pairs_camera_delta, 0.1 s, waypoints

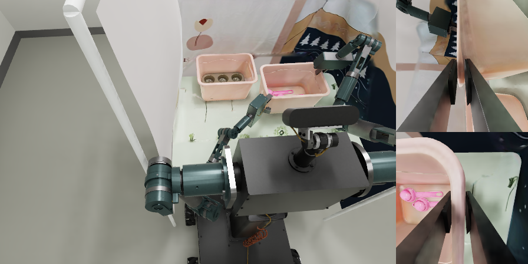R 637 -315 1295, -12 24 96, 99 -1 12, 13. L 345 -168 1197, 68 -62 39, -1 52 85, 8. Camera 1157, 0 -50 -87

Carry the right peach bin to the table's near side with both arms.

R: position x=+2 y=+15 z=-9 rotation rx=+0.1 ry=-0.3 rz=-0.6 grip=-13 | L: position x=+0 y=+12 z=-7 rotation rx=+0.2 ry=-0.5 rz=-0.7 grip=-8
